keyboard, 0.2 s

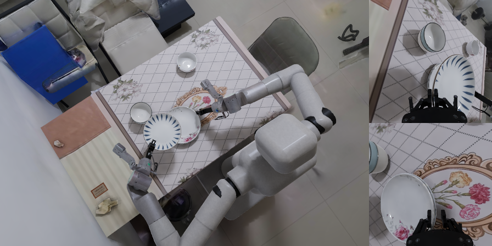R 89 1426 367, -54 84 8, 74 42 52, 22. L -158 1306 166, 5 76 65, 51 -58 64, 5. Camera 1497, 0 98 21, 100 0 0

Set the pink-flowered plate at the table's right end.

R> a3 f4 s2 x1 L> x5
